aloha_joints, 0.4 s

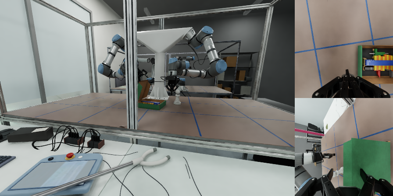R joints 39 -65 103 -39 120 -264, 440 -72 256, 13 70 -70, -12 -69 -71, 88. L joints -42 -125 -99 -85 -118 -49, 492 201 145, 0 0 -100, -18 -98 0, 0. Camera 1688 256 341, -95 -23 -20, -24 97 0
[-0.731, -2.177, -1.733, -1.477, -2.056, -0.852, 0.00, 0.688, -1.138, 1.805, -0.674, 2.097, -4.605, 1.00]

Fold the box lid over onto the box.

[-0.731, -2.177, -1.733, -1.477, -2.056, -0.852, 0.00, 0.661, -1.074, 1.740, -0.679, 2.070, -4.604, 1.00]
